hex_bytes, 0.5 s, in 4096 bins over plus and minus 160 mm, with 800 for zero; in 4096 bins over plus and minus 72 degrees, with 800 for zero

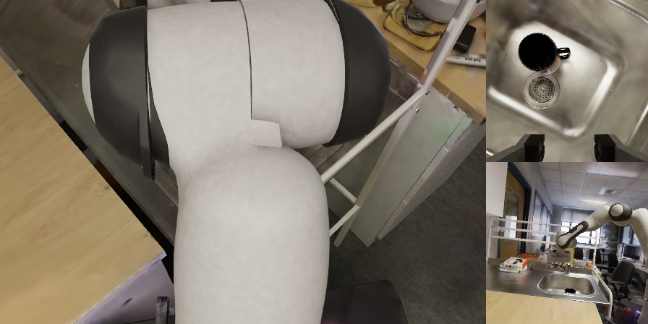R -75 694 647, 0 100 0, -94 0 34, 38. Camera 965, 0 88 47, 100 0 0

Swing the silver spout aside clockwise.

78186F8047FE8057D7818
